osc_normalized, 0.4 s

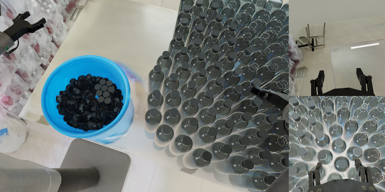R 462 -637 308, 65 3 -76, 4 -100 0, 71. L 574 222 231, 97 -15 -21, -15 -99 0, 72. Camera 169 -362 799, 34 12 -93, 29 -96 -1

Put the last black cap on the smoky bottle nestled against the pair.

[-0.009, 0.014, 0.014, -0.012, -0.014, 0.024, -0.99, 0.000, 0.000, 0.000, 0.000, 0.000, 0.000, -1.00]
